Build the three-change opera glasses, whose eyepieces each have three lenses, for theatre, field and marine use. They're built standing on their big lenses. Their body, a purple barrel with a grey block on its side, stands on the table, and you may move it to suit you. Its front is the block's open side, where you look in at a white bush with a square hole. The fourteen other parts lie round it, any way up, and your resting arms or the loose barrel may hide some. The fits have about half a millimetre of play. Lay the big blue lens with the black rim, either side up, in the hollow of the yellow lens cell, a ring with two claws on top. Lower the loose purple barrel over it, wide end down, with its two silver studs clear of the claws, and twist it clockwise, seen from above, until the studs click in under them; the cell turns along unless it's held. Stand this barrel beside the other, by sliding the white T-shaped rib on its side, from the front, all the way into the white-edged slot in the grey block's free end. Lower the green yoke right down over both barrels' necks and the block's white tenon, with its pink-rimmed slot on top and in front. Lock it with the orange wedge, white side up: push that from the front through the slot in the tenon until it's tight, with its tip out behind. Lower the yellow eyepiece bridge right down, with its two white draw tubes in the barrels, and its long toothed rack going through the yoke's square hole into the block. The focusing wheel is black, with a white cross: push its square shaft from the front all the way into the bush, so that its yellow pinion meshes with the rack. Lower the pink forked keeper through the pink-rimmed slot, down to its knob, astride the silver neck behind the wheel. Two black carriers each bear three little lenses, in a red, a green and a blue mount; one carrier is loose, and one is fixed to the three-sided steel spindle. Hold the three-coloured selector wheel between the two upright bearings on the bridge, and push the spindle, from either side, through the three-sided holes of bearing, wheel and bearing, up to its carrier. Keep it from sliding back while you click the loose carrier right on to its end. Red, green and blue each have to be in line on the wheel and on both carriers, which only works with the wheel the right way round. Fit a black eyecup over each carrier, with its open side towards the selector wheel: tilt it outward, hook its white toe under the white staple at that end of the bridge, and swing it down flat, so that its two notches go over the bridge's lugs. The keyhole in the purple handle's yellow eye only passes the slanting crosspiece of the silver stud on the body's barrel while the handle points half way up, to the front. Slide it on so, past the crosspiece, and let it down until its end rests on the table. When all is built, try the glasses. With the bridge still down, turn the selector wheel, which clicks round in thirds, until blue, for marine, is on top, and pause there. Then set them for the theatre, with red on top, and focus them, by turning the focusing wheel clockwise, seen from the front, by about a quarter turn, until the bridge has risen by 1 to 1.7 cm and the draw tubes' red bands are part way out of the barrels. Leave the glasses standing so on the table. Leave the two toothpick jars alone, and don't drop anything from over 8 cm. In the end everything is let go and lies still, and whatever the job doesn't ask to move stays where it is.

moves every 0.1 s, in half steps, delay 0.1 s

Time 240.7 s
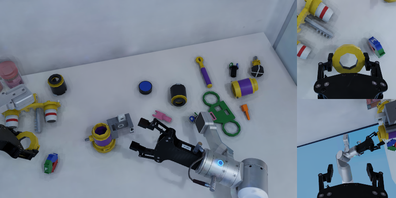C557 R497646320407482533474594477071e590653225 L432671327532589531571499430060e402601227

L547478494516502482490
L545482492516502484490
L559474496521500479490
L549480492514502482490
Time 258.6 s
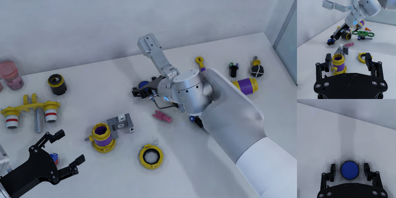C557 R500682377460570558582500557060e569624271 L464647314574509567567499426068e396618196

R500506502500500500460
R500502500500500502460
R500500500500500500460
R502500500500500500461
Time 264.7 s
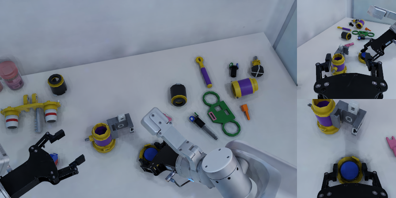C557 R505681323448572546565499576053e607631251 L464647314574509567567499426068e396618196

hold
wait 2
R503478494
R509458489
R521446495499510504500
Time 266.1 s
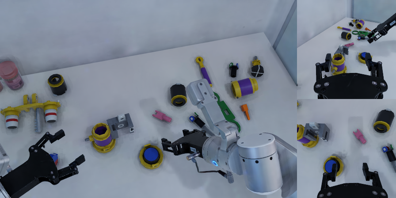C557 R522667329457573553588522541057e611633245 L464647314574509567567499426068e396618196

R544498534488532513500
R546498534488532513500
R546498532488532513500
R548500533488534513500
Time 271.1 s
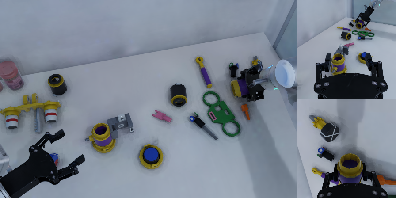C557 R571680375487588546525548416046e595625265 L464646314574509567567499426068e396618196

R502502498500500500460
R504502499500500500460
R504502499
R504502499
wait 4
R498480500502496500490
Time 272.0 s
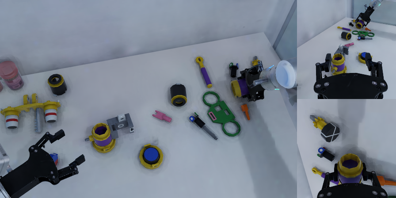C557 R572680375487588546525548416046e596625264 L464646314574509567567499426068e396618196

R496458499506494501490
R479448491516484500490
R462452479522472499490
R454472466525468497490
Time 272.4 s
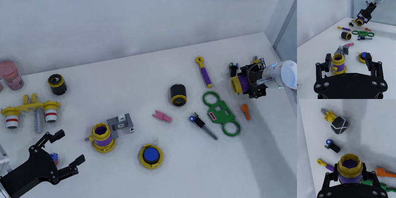C557 R566671371480582553537557427046e602627259 L464646314574509567567499426068e396618196

R453482462527470497490
R449492457524470499490
R449494457522470499490e521528450
R449494459525470497490e516526454
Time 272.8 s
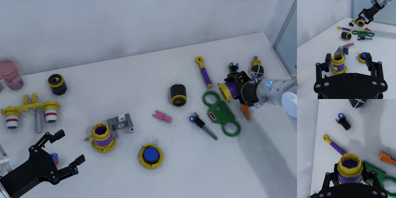C557 R558669364470573561551566445046e608631250 L464646314574509567567499426068e396618196

R443494458524470499490
R445498457522470499490
R447498459522470499490
R447500457523470497490
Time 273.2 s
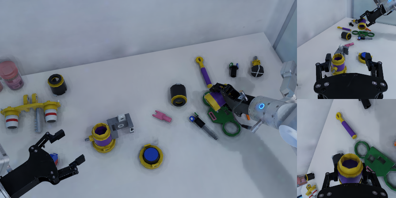C557 R545667356455561565562574474046e613634242 L464646314574509567567499426068e396618196

R447498457525470497490
R445498457524470499490
R445500457522470499490
R445500458522470499490
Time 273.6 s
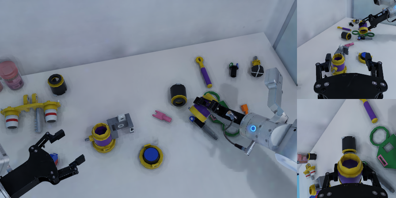C557 R534667347441549564565576502046e616634237 L464646314574509567567499426068e396618196

R447498459522470499490
R447498459523470497490
R445496458525470497490
R445496458524470499490
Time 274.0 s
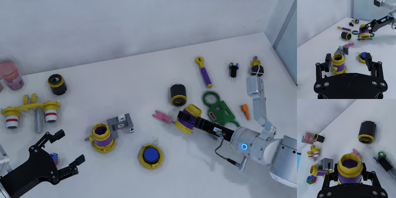C557 R524666340430541558564572526046e617633236 L464646314574509567567499426068e396618196

R445498460522470499490
R446498463522470499490
R446494465524470499490
R444494462524470499490
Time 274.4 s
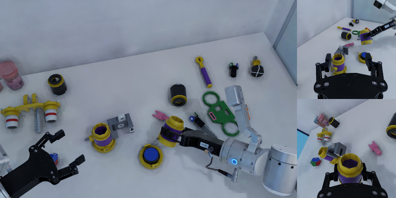C557 R514667331419533548556564552046e616633237 L464646314574509567567499426068e396618196

R442492462524470501490e482510512
R442492464524470501490e480512514
R442492464524472501490
R442490462524472501490
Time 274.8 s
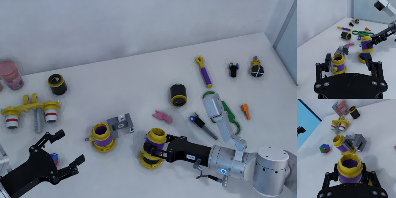C557 R501667321409526532541551575046e613635240 L464646314574509567567499426068e396618196

R442490462524470501490
R442492464524470499490
R442490464524470499490
R440488462524470501490
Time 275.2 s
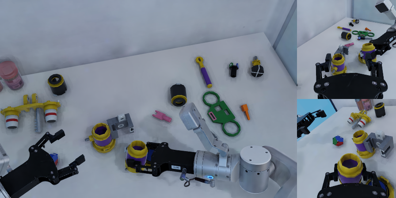C557 R491667313404523516523536590046e608635246 L464646314574509567567499426068e396618196

R442490464524470501490
R442492462524468499490
R440490464526470499490
R440492464526470501490
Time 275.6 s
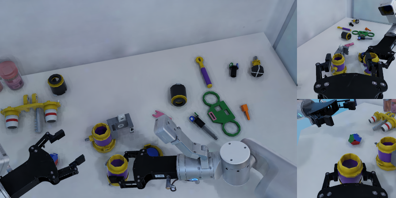C557 R481667306403523500505521598046e602635251 L464646314574509567567499426068e396618196

R444498462522470501490
R464498479514482500490
R472502486512486502490
R472512484514482500490
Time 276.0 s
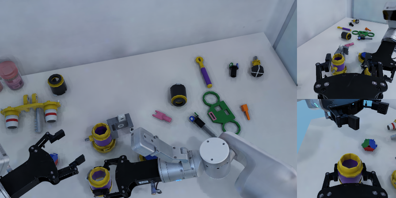C557 R474669300404524488490509599046e596635255 L464646314574509567567499426068e396618196

R472512482514484500490
R477504489512488502490
R487508494506492501490
R490508499
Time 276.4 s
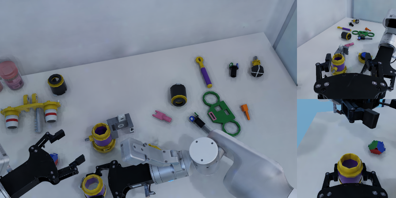C557 R471672298405526482481502598046e591635258 L464646314574509567567499426068e396618196

R494510499
R494508497502496502490
R494510497
R494510497502496500490
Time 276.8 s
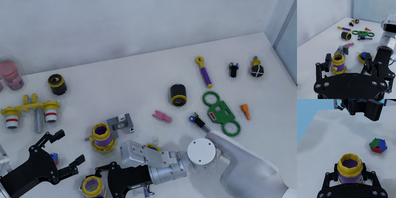C557 R470675298405525480480501598046e589636258 L464646314574509567567499426068e396618196

R494504497
R494496499
R494492499
R494494499
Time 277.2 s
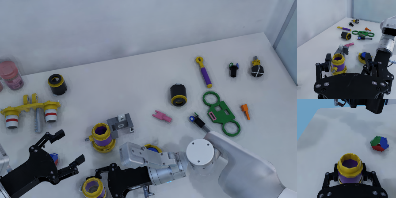C557 R470676298405526480479501598046e588636258 L464646314574509567567499426068e396618196

R494494499
R496494499
R498494500
hold
hold
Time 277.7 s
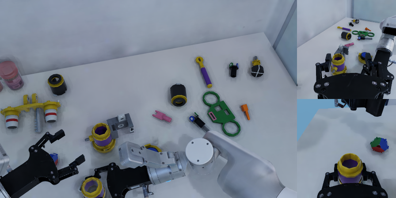C557 R470675298406525480479501598046e588636258 L464646314574509567567499426068e396618196

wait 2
R500504500
R500508500
R500510500
R498510498
R498510498
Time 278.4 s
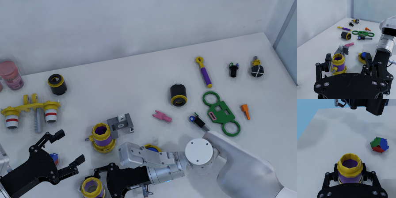C557 R470676298405525479479500598046e588636258 L464646314574509567567499426068e396618196

R500510498
R502510498
R502510498
R500508500
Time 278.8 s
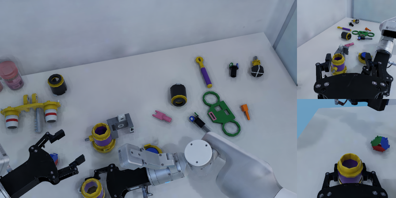C557 R470678298405525479479500598046e587636258 L464646314574509567567499426068e396618196

R500506500
hold
hold
hold
R500502498500500500516
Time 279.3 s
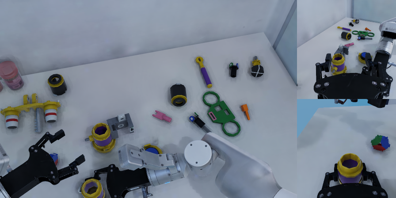C557 R469678298405525479479500598046e587636258 L464646314574509567567499426068e396618196

R500502498500500500516
R502502500500500500513
hold
hold
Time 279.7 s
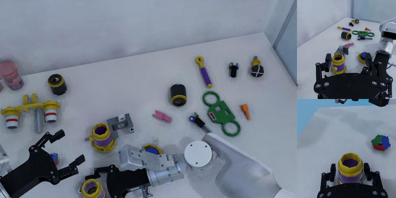C557 R470678297405525479479500598060e588636258 L464646314574509567567499426068e396618196

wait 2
R512482504 L496500518
R525464507 L491500535
R527460512499512494500 L487498553
R523464511497522490500 L486498561
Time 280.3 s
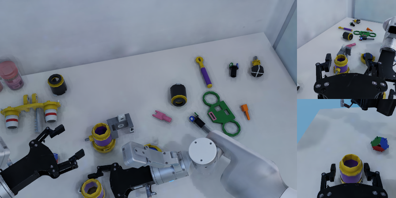C557 R473674299405527483482502598060e592635257 L463647320574510566567498426068e398620200

R516470498496526487500 L489496555
R511478495496530485500 L490496545
R505478491496530485500 L493498525
R501478490494530485500 L497498510
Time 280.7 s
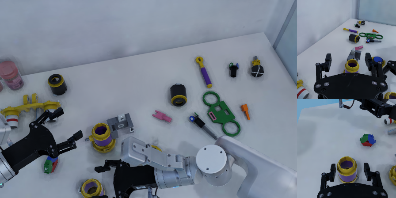C557 R475669299407537503505506600060e601634253 L461646329574509567567498426068e400622207

R501478490494530485500
R499476490496530485500
R497476490496530485500
R494476487496530485500
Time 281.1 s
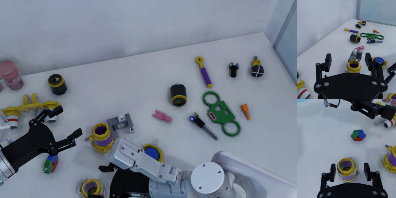C557 R476665299416550523530507595060e602637249 L461646329574509567567498426068e401622208

R490482483494530485500
R489488478494530487500
R486500480493530489500
R486510482494530487500
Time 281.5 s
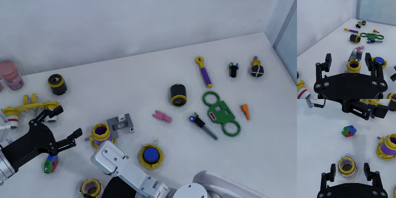C557 R475664298431560540553505585060e592645243 L461646329574509567567499426068e401622208

R488514484494528487500
R486510486493524491500
R489510489495518493500e452516480
R491512493495514495500e472504496
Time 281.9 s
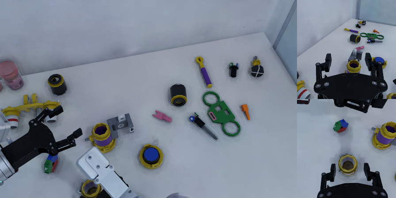C557 R474667296444567549568503574060e578653235 L461646329574509567567499426068e401622208

R496512501499514494500
R494512501499514494500
R494512497497510496500
R496506497e498494516
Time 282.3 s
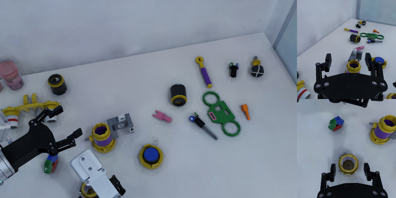C557 R473670296452570553574500567060e573654234 L461646329574509567567499426068e401622208

Re511492522
R505498507
R503500504
hold
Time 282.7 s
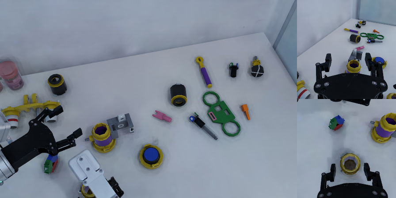C557 R473670296452570553575500567060e573653235 L461646329574509567567499426068e401622208

hold
hold
hold
hold
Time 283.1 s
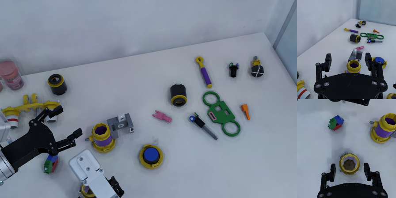C557 R473670296452570553575500567060e574653236 L461646329574509567567499426068e401622208

R495514505
R491524509
R493526509e517484537
R495520507e519482539
R500514512
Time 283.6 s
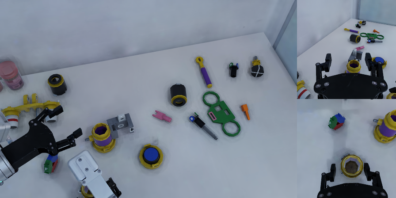C557 R471675298452570553575501566060e575651239 L461646329574509567567499426068e401622208

R497512506
R496512503
R496514503e509488523
R497510504e511486524
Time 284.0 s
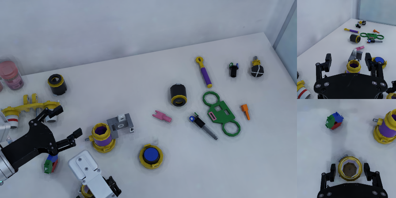C557 R470677298452570552575502566060e576650242 L461646329574509567567499426068e401622208

R501506508
R497506504
R498506500500498500460
R498502500500498500460
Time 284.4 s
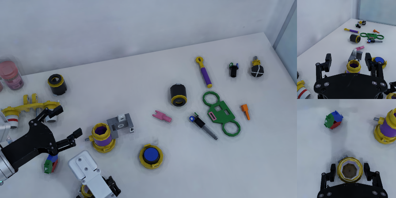C557 R470679299452570552574501567048e577649244 L461646329574509567567499426068e401622208

R500500502500500500460
R500500500500500500460
R500500500500500500460
R498500500500500500460
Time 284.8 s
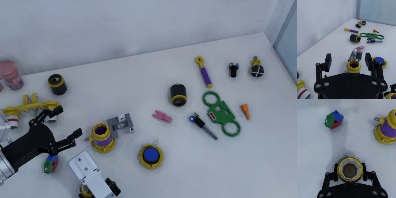C557 R470679299452570553574500567046e577648245 L461646329574509567567499426068e401622208

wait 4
R500482500500496500490
R502464500500494500490
R511454511502480502490
R520456519502468502490e564444565
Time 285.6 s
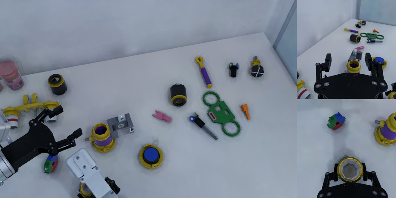C557 R470674298447571547568502573046e581645248 L461646329574509567567499426068e401622208

R538464533504468499490e581424575
R541470538506466497490
R543478538504466499490
R545482540504468499490
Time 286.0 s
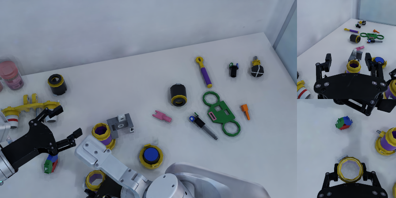C557 R476669302436570531546503589046e594631259 L461646329574509567567499426068e401622208

R547488540504468499490
R547488540504466499490
R547490540504466497490
R545490540504468497490
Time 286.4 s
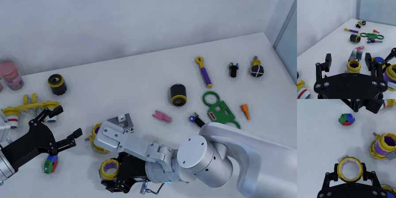C557 R485667308430570512518501598046e603616266 L461646329574509567567499426068e401622208

R543490538502468498490
R543492538502468500490
R543492538502468498490
R544494536502466498490
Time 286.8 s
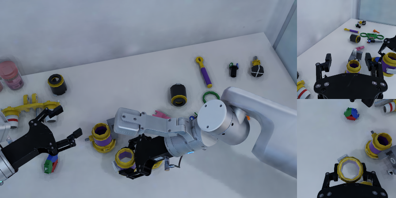C557 R494666314429570493491501600046e603608270 L461646329574509567567499426068e401622208

R538494535502466500490
R536500533502468500490
R521500521502482498490
R516504518500486498490
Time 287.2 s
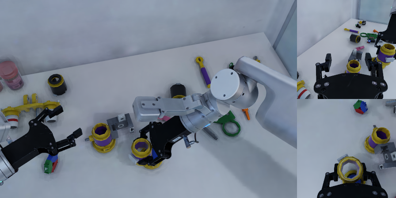C557 R500666319431570482475500597046e598604274 L461646329574509567567499426068e401622208

R517506512500478500490
R518508518500480500490
R511504511500488500490
R503508506502492500490
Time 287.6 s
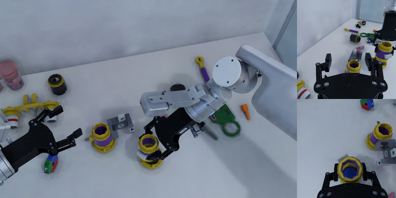C557 R503667321434570473462500592046e593603276 L461646329574509567567499426068e401622208

R502512502500492500490e481488510
R502514500500492500490e476486511
R504514503502490498490
R502512502500490500490
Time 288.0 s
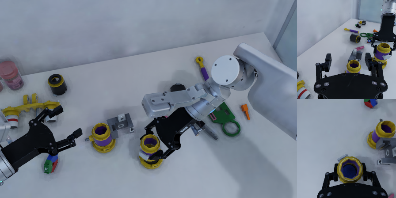C557 R504670322436570469456499590046e589602277 L461646329574509567567499426068e401622208

R500508500500494500490
R498506500
R498502498
hold
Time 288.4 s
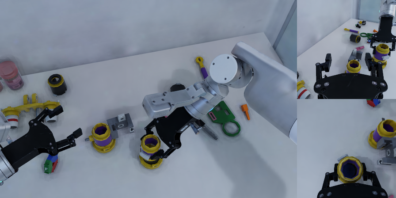C557 R504671322436570468454499589046e587603278 L461646329574509567567499426068e401622207

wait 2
L515512492498494502500
L530524486496488503500
L550536472492484503500
L558540469489480505500
